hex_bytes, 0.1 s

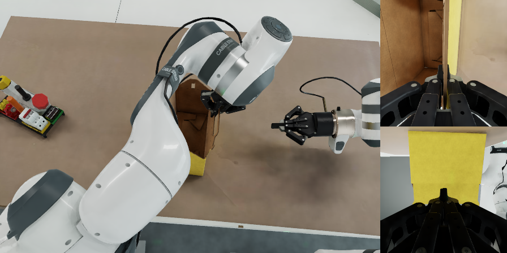R 280 823 396, -98 19 5, -5 0 -100, 0. L 80 741 396, -25 97 0, 96 25 -10, 4. Camera 965, 1 90 43, 100 -2 0

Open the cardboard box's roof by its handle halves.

800800800800800800FFE800800800800800800FED
